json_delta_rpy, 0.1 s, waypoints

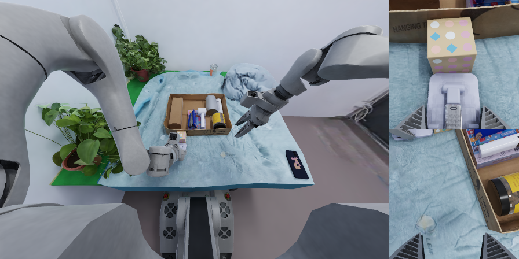R 391 -201 185, 7 29 -95, 97 -26 -1, 70. L 348 111 27, 50 -6 -86, -11 -99 0, 64. Base. Head 0 54. Camera 51 26 647, 59 -1 -81, 0 -100 1

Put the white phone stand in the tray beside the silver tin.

{"right": {"position": {"x": -0.1, "y": -0.6, "z": -0.7}, "rotation": {"roll": 0.5, "pitch": 0.0, "yaw": 0.4}, "grip": 0.59}, "left": {"position": {"x": -10.0, "y": 0.0, "z": 60.0}, "rotation": {"roll": 0.0, "pitch": -0.2, "yaw": 0.1}, "grip": 0.49}, "head": {"pan": 0.0, "tilt": -0.2}}
